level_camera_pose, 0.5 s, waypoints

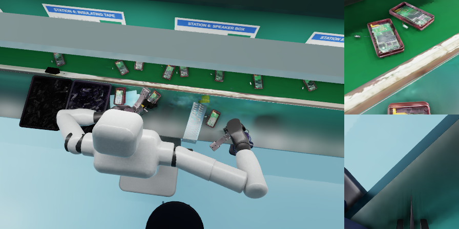R 336 1319 185, 9 99 7, -61 0 79, 19. L -139 1318 407, 46 67 59, 79 -1 -61, 69. Camera 1336, -1 97 23, 100 1 0
R584830296509599507439500579019 L465830352546567559579499439069

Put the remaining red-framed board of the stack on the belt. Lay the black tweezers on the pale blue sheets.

R584831296508599507440499580017 L465830352546567559579499439071
